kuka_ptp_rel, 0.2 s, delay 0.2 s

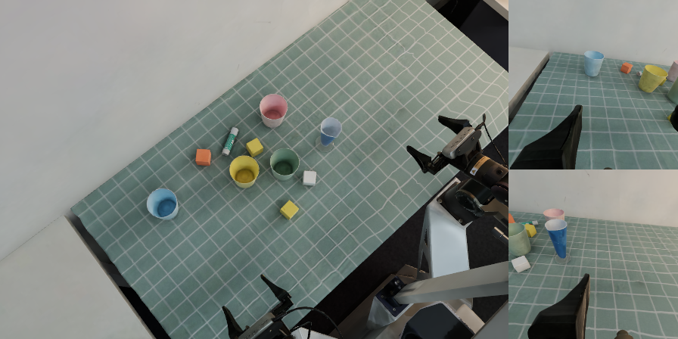R joints 0 6 -5 0 26 -5, 174 -294 160, 91 -1 -41, 3 -99 10, 100. L joints -1 -1 0 -7 21 -1, 175 282 153, 95 -8 -30, -4 -99 13, 100. Camera 150 282 1161, 22 -19 -96, -65 -76 0

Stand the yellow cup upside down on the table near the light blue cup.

R: PTP_REL {A1 5.04, A2 12.04, A3 -11.22, A4 -0.95, A5 2.93, A6 1.47}
